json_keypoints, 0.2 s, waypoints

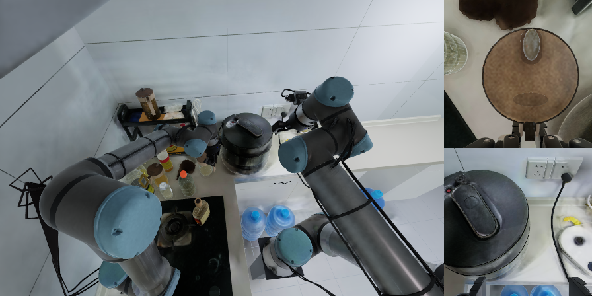R 377 -357 397, 45 0 -89, 0 -100 0, 87. L 436 -49 139, -3 -4 -100, 84 -54 0, 19. Camera -108 -59 911, 64 -4 -77, -9 -100 -3
{"right": {"points": [322.2, -357.2, 503.8, 376.5, -303.8, 396.7, 376.9, -411.1, 397.2]}, "left": {"points": [439.7, -44.1, 259.1, 452.6, -59.5, 139.2, 420.0, -38.3, 139.3]}}

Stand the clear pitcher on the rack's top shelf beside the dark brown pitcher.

{"left": {"points": [440.7, -41.6, 268.3, 445.8, -52.0, 148.5, 429.0, -40.9, 148.5]}}
